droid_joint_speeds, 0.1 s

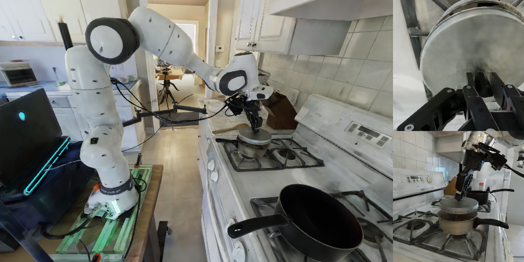R joints 14 2 1 -119 -4 140 14, 620 162 143, 33 4 -94, -11 99 1, 21. Camera 322 -503 496, 2 88 -48, 100 -2 1

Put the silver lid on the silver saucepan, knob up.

[0.00, 0.05, -0.02, 0.00, 0.09, 0.03, -0.08, 1.00]
